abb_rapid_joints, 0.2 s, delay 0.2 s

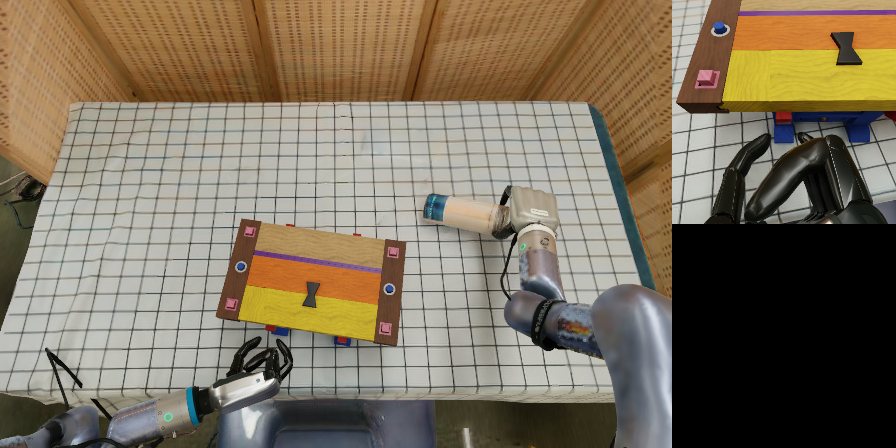R joints 68 -77 -19 -78 -2 52 -14, 520 -361 99, 20 44 -87, 94 -32 5, 63, tips -26 91 121, -39 142 137, -40 85 90, -52 87 72, -66 87 59. L joints -23 -90 -5 -83 142 57 82, 274 97 115, 71 -10 -70, -15 -99 -1, 28, tips 16 96 110, 39 121 136, 33 85 81, 45 87 64, 61 89 53. Camera 204 -32 850, 37 1 -93, 1 -100 -1
T_ROB_R: MoveAbsJ [67.8,-77.4,-18.5,-78.0,-1.6,52.0,-14.4], vmax, fine, tool0;
T_ROB_R: g_MoveTo 62.7;
T_ROB_R: Set_thumb [-26.2,91.0,121.1];
T_ROB_R: Set_index [-39.4,141.9,137.3];
T_ROB_R: Set_middle [-40.3,85.2,89.6];
T_ROB_R: Set_ring [-51.6,86.5,72.3];
T_ROB_R: Set_little [-66.0,87.0,59.2];
T_ROB_L: MoveAbsJ [-22.6,-89.6,-4.7,-82.8,141.9,56.6,81.8], vmax, fine, tool0;
T_ROB_L: g_MoveTo 28.1;
T_ROB_L: Set_thumb [15.6,95.9,110.0];
T_ROB_L: Set_index [39.4,120.5,136.2];
T_ROB_L: Set_middle [33.1,85.0,81.5];
T_ROB_L: Set_ring [44.6,86.8,64.1];
T_ROB_L: Set_little [60.6,88.6,53.3];

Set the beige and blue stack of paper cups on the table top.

T_ROB_R: MoveAbsJ [85.9,-78.9,-23.3,-80.9,21.8,53.2,-36.5], vmax, fine, tool0;
T_ROB_R: g_MoveTo 46.9;
T_ROB_R: Set_index [-39.4,141.5,137.3];
T_ROB_L: g_MoveTo 34.1;
T_ROB_L: Set_thumb [15.3,96.2,109.2];
T_ROB_L: Set_index [39.4,120.3,136.2];
T_ROB_L: Set_ring [44.5,86.8,64.0];
